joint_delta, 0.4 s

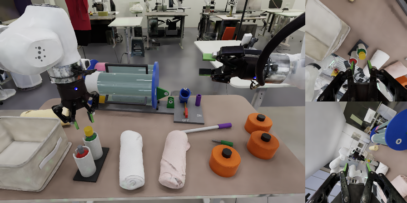R joints 45 -43 -40 -151 77 123 -53, 406 -192 359, 19 98 0, 44 -8 -90, 65. L joints -12 -29 -17 -141 -9 113 -63, 340 199 189, 0 0 -100, 64 -77 0, 48. Camera -94 -39 568, 82 1 -57, 0 -100 -2

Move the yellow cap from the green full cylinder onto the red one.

R500500500500500500500501 L506520501517506502507501
